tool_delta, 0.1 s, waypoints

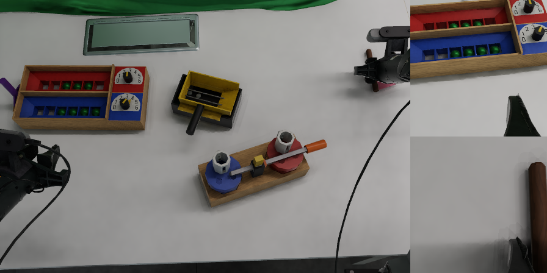R 381 840 525, 0 87 50, 100 0 0, 38. L -304 643 251, 10 67 74, 99 1 -15, 33. Camera 858, -3 92 39, 100 4 0

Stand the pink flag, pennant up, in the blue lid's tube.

R500500500500500500462 L500500500499499500501
